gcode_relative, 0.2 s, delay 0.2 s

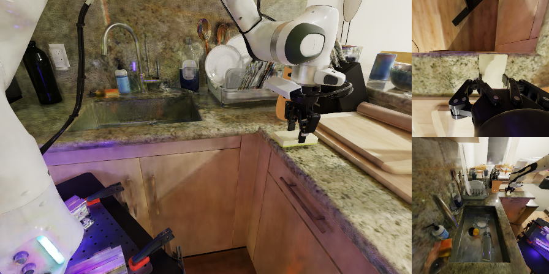R 650 -217 30, -1 -1 -100, 59 80 -1, 58. Camera 25 -420 341, 64 61 -47, 69 -73 0

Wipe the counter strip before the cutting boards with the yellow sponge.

G91 G1 X-0.3 Y-0.6 Z-0.2 A0.0 B0.0 C0.0 S17.5
